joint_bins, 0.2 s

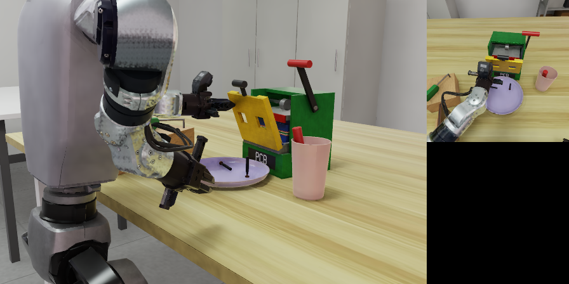R joints 39 -78 53 -44 -46 41 -31, 126 -175 75, 83 23 -50, -48 -14 -87, 8. L joints -20 24 -32 -11 -30 14 30, 379 64 156, 98 -17 -7, 17 99 0, 0. Camera -265 -676 291, 61 76 -22, 78 -62 0

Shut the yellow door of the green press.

128 128 128 128 128 128 128 23 120 125 130 139 128 126 123 0
